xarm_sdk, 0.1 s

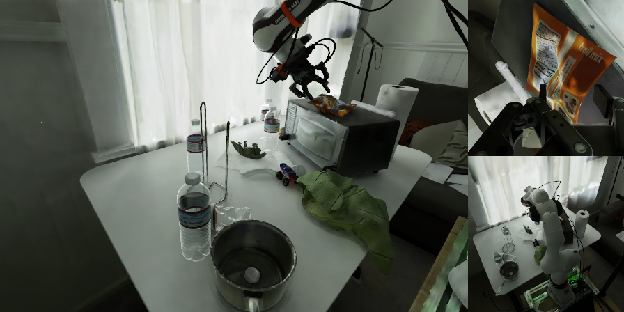R 556 -278 251, -56 -45 -70, 71 18 -68, 59. Camera 105 493 419, 69 -57 -45, -63 -78 3
arm.set_servo_cartesian([556.3, -278.2, 250.9, -135.9, 12.7, 116.0])
arm.set_gripper_position(567)

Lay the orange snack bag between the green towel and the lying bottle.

arm.set_servo_cartesian([553.3, -284.6, 246.2, -136.3, 14.4, 115.8])
arm.set_gripper_position(566)
